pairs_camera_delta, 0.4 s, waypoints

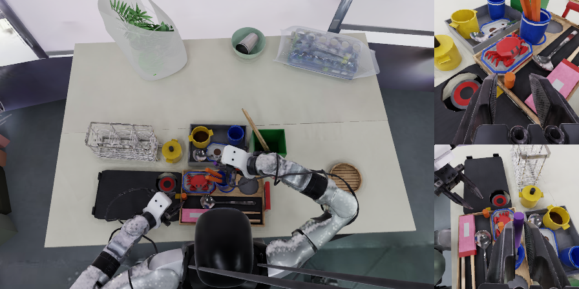R 6 58 926, -78 1 63, 22 -93 30, 9. L -120 166 1003, 60 -39 70, 72 64 -26, 34. Camera 1103, 0 -37 -93

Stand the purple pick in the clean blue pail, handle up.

R: position x=-10 y=+3 z=-7 rotation rx=+1.1 ry=-2.0 rz=-0.5 grip=-9 | L: position x=+0 y=+0 z=+0 grip=+1
